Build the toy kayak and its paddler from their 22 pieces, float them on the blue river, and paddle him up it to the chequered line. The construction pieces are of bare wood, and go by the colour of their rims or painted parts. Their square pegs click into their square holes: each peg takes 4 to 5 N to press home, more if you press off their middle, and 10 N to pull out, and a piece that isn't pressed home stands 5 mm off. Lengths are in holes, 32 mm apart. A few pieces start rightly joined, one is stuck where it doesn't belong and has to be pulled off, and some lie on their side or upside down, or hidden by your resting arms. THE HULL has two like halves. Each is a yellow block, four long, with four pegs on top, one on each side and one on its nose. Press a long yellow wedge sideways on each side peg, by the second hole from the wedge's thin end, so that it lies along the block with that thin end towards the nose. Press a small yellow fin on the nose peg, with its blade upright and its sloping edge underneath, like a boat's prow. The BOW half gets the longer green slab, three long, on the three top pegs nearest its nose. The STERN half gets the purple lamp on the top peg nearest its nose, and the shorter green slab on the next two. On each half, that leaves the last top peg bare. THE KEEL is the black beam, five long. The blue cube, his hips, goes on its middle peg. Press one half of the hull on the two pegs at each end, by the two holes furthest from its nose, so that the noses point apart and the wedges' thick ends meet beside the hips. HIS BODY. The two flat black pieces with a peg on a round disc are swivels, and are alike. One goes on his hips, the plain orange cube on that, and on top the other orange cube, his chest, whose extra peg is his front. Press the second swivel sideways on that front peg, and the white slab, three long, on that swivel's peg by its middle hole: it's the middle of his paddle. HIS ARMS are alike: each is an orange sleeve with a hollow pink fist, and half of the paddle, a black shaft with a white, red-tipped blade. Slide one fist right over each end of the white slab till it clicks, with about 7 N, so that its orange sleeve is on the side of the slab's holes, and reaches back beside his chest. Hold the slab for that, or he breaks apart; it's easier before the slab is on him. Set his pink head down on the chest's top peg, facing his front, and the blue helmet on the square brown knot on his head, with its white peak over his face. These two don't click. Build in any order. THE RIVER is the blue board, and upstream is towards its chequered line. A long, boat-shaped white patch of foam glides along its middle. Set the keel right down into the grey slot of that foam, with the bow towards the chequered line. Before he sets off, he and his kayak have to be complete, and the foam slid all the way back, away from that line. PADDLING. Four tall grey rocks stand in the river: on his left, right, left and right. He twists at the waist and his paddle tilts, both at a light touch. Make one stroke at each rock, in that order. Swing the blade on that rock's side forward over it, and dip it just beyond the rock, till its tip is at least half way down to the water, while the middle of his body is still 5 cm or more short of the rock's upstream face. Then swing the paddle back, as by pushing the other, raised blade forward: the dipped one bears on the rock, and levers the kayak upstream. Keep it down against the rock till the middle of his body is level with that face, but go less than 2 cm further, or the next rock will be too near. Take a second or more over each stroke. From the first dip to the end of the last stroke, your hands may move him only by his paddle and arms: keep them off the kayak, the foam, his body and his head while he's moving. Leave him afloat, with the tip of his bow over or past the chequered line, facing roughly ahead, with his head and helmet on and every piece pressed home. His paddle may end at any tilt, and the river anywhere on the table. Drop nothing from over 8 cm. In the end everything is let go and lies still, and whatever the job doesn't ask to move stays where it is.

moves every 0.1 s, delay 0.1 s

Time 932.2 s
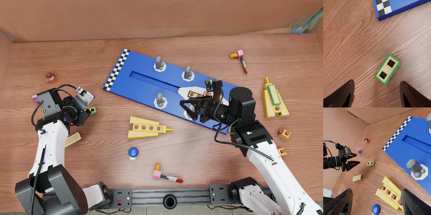C569 R521662319420536549558568545057 L417699331502581559581533451055

L474505501507488488500
L471504504509487488500
L475505502507489488500
L474507501507488487500
L470504505509487488500
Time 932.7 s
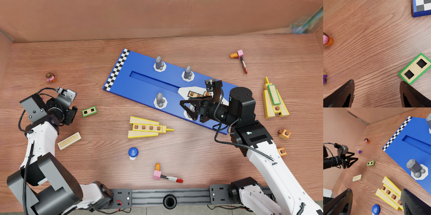C569 R521662319420536549558568545057 L404701333499575567591529470055

L473502504508489489500
L471502504508488488500
L466498508511487489500
L468495508510488491500
L468497508510487490500
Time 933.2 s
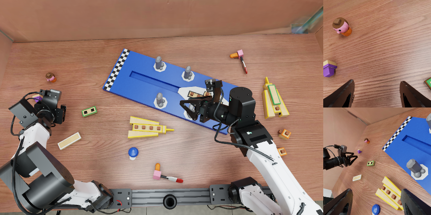C569 R521662319420536549558568545057 L390704335492568573597521490055

L464496509511486490500
L467497507510488490500
L466499506510487489500
L463499508511486490500
L467499507510488491500
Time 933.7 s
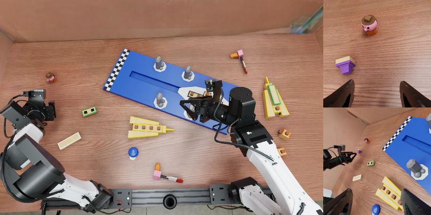C569 R521662319420536549558568545057 L375706339483559579599512513055

L465502506509487490500
L463503507510487490500
L465502506510487491500
L483501505506493493500
L499497508504499495500
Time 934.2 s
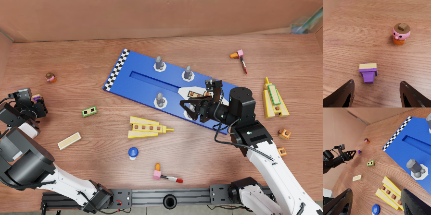C569 R521662319420536549558568545057 L365709342477554581596501527055

L497499508503500498500
L492503506503499499500
L492508504
L492508503502498499500
L491504502
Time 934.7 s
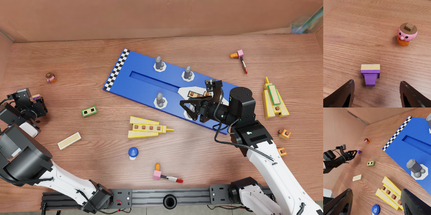C569 R521662319420536549558568545057 L363713343476554581596498529055

L490502502
L490502501502498500500
L490502501
L490502501
L491500500
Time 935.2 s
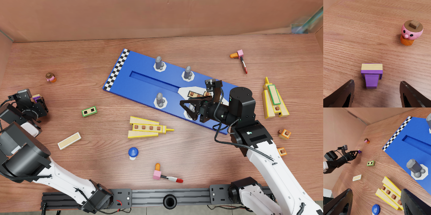C569 R521662319420536549558568545057 L362716344476553581595497530055

L492497499
L493496499
L493496499
L493496499
L493496499
L493496499
L494497498
L495498498
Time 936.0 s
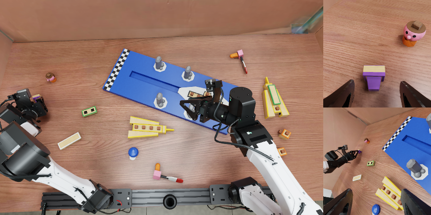C569 R521662319420536549558568545057 L361715345475552581595497531055

L498499499
hold
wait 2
L497508508500499500500
L495514515
L497515514
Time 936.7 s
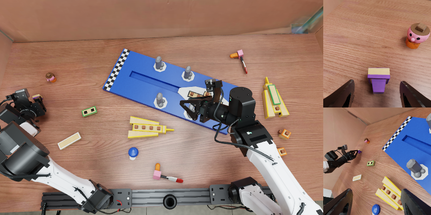C569 R521662319420536549558568545057 L358717346474552582595497532055

L507510512499500500500
L515502515500502501500
L516499514500503501500
L509504509
L501507503499500500500
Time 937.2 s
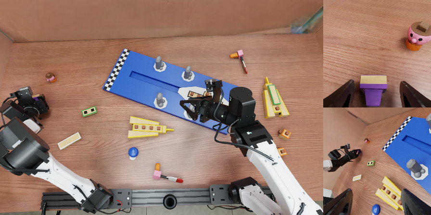C569 R521662319420536549558568545057 L360719350475551582595498530055

L498510502
L497509501499499500500
L497508502500498501500
L496507501
L496508500
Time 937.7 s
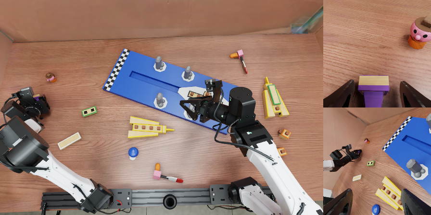C569 R521662319420536549558568545057 L359722350474551582595498531055

L497506499
L497503499
L497500499
L498500499
L498501499
L498501499
L498501499
L498501499
L498501499
L498501499
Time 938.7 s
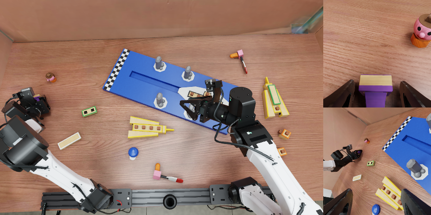C569 R521662319420536549558568545057 L359723350474551582595498531055

hold
hold
hold
hold
hold
L501500500500500500462
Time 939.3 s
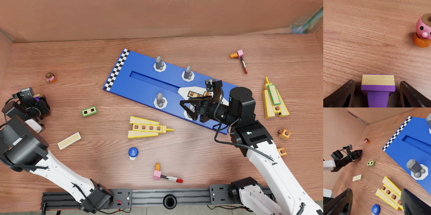C569 R521662319420536549558568545057 L358723350474552581595498532045

L501500500500500500462
L501500500500500500482
L501500500500500499487
L501500500500500499487
L501500500500500499487
L501480500
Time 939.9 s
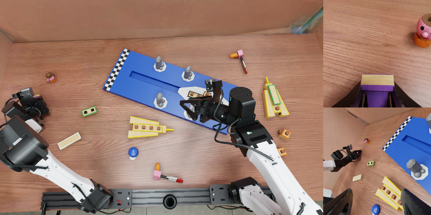C569 R521662319420536549558568545057 L358723350473552581595498532031

L501461500
L514454496498498497490
L523449496498495497490
L525455496498495498490
L536472495496494494490
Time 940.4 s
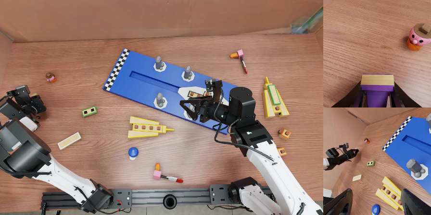C569 R521662319420536549558568545057 L362712348473558577593494537031

L544487491493493491490
L548492487492492489490
L547488488493491490490
L545485488493490491490
L544486487493490491490
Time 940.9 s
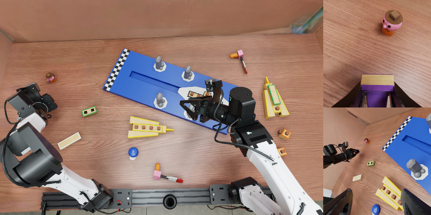C569 R521662319420536549558568545057 L380711343478571566588485546031

L545487487493490490490
L545489486493489490490
L545490486493489490490
L545490485493489490490
L544490485493489490490
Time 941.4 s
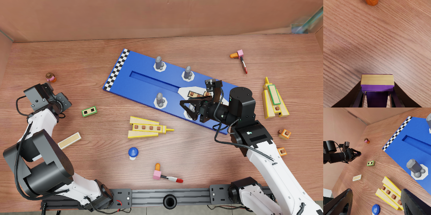C569 R521662319420536549558568545057 L398709339483583553579480558031

L544491485494489490490
L544491486494489490490
L545491485493489490490
L544490485493489490490
L543488488495488490490
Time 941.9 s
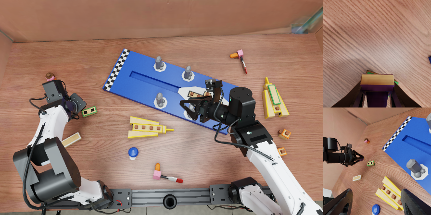C569 R521662319420536549558568545057 L416709332491592538569478570031

L542485491496488490490
L542483493496488490490
L543483494496488490490
L544483493496489490490
L545484493497489489490
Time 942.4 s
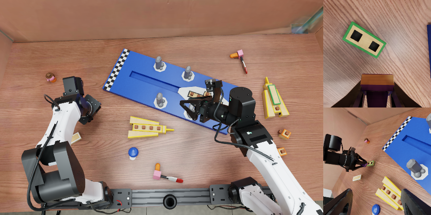C569 R521662319420536549558568545057 L433708326500597524556481581031

L546484492497489488490
L548485492496489487490
L549485491495489486490
L550485491495489485490
L551487490494489485490
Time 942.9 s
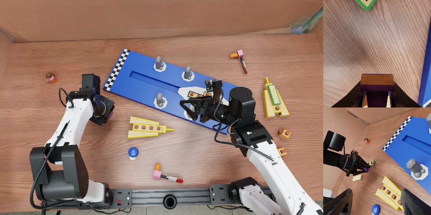C569 R521662319420536549558568545057 L450706323510598515543483589031

L551488488494489485490
L552490487493489485490
L552490486492489484490
L552490486491489484490
L552490485490489484490
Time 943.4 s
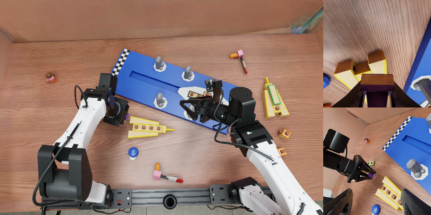C569 R521662319420536549558568545057 L470703319525596507527486595031

L552492483489490484490
L552493482488490484490
L552494482488490484490
L552494482487489484490
L551494482488490485490
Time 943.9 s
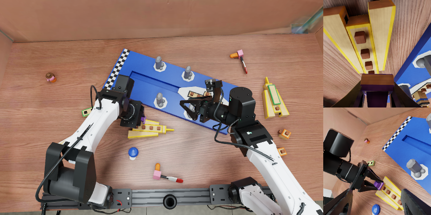C569 R521662319420536549558568545057 L488701314541591501514493599031

L537496484489492489490
L531496480490498490490
L527496479492503491490
L523497480494505493490
L515504486496502495490
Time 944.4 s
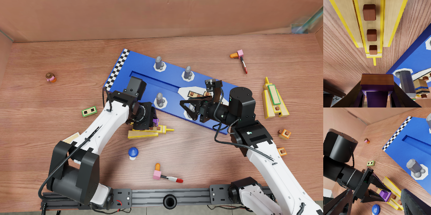C569 R521662319420536549558568545057 L498700311549587496511498599031

L508510492497499497490
L503515491496498498490
L501517488494499499490
L501515488494499499490
L501513489495499499490
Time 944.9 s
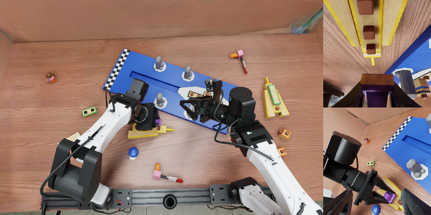C569 R521662319420536549558568545057 L498703312550587498508498600031

L501513489495499499490
L500513490495499499490
L500512490496499500490
L500509489496500500490
L499506489496500500490
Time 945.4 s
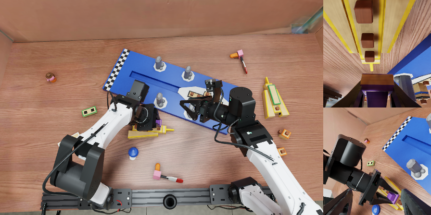C569 R521662319420536549558568545057 L499706313550586498506499600031

L499506489496500500490
L500505489496500500490
L500505489496501500490
L500505489496501499490
L499505489497501499490
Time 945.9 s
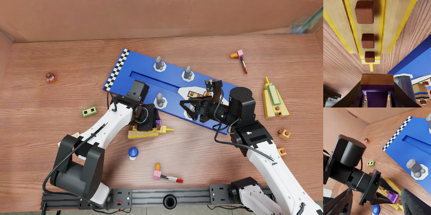C569 R521662319420536549558568545057 L499706313550587498506499600031

L500505489497501499490
L500505489497501499490
L500504489497501499490
L500504489497501499490
L500504489497501499490
L500504489497501499490
L500503490497501499490
L500503490497501499490
L501501492
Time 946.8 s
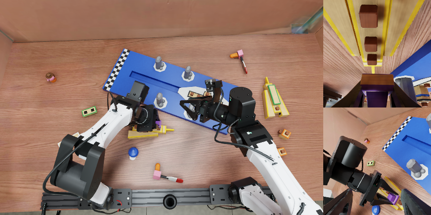C569 R521662319420536549558568545057 L498707312550587497506500600031

L501501492
L501501492
L501500493
L501500494
L501500494
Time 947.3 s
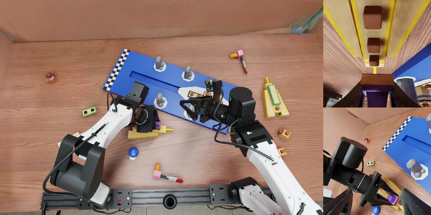C569 R521662319420536549558568545057 L498708311550587496506501600031

L501499495
L501499495
L501499495
L501499495
L503504495498501500490
L504508495
L505509495
L506508492498502501490
L507505490498503501490
L508503490498503501490
L503505493
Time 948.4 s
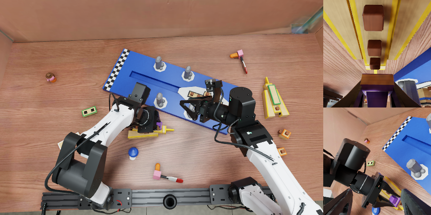C569 R521662319420536549558568545057 L500709310550587495507501600031

L500507496498500501490
L497509498
L498508498
L499506497
L499504497
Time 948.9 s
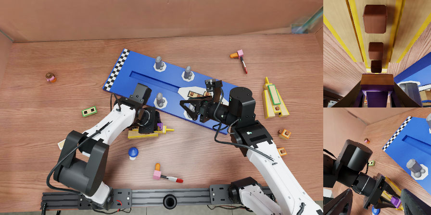C569 R521662319420536549558568545057 L500711310550587494507502600031

L499503497
L499503497
L499503497
L499503497
L499503497
L499502498
hold
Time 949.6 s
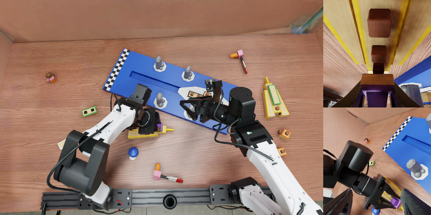C569 R521662319420536549558568545057 L499711310549587494507503600031

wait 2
L502501498
L505501496500502500490
L506500496
L502501499501501500490
L500501501501499500490
L498501503501499501490
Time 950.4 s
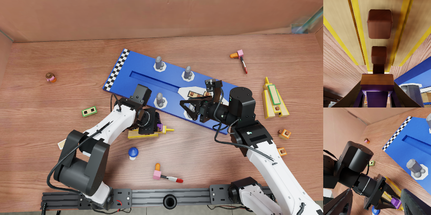C569 R521662319420536549558568545057 L500712310550587494507502600031

L498500502
hold
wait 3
L499500502
L499499502501499501490
L499499502
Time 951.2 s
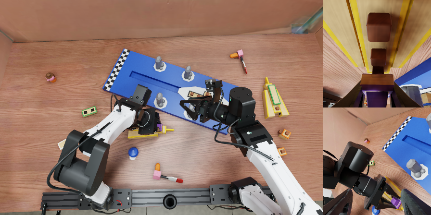C569 R521662319420536549558568545057 L499712310549587495507502600031

L500499502
L500499502
L500499502
L500499501
L500498501
L500498501
L500498501
L501498501
L500498501
L500498501
L501499501
L501498501
L501498501
L501498501
L501498501
L501498501
L501498501
L501498501
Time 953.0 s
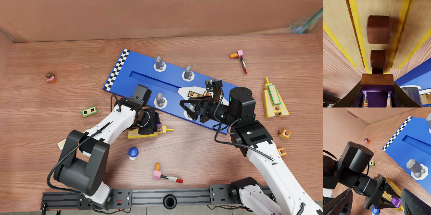C569 R521662319420536549558568545057 L499712310548587495506502600031

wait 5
L500499501
L500500502
L500501502
L500502500
L500504499
L499505498498500500490
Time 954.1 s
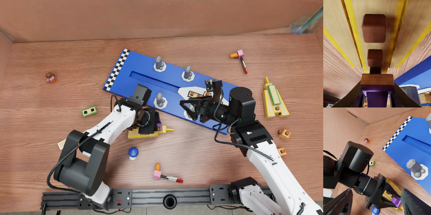C569 R521662319420536549558568545057 L499712311549587497506500600031

L498507496497500501490
L498509495496500501490
L498511495496500502490
L498512494495500502490
L498513494495500502490
L497512495495500502490
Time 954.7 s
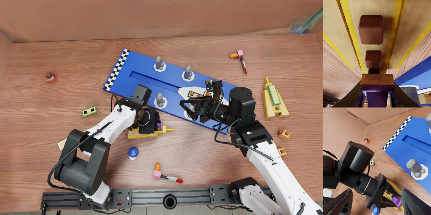C569 R521662319420536549558568545057 L499713311549587496506501600031

L497514494495500502490
L494519492495500504490
L490525490494500506490
L486532487494499509490
L482539484493499511490
L478543482492499513490
L474547480491498516490
